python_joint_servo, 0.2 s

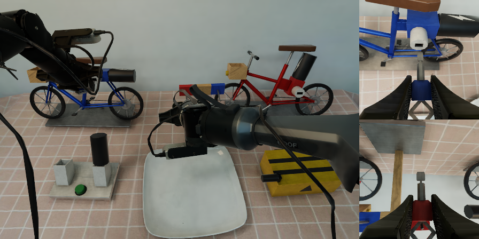R joints 46 117 -82 -69 33 -89, 444 4 131, 79 9 -61, -13 99 -1, 24. L joints 0 108 -95 -9 52 4, 484 261 185, 47 -7 -88, -4 -100 6, 24. Camera 15 16 541, 70 1 -72, 0 -100 -2
right.servo_j([0.810, 2.039, -1.425, -1.199, 0.577, -1.562])
right.gripper.move(0.024)
left.servo_j([0.006, 1.880, -1.654, -0.161, 0.910, 0.069])
left.gripper.move(0.024)

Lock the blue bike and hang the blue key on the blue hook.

right.servo_j([0.797, 2.063, -1.454, -1.204, 0.572, -1.574])
right.gripper.move(0.000)
left.gripper.move(0.000)
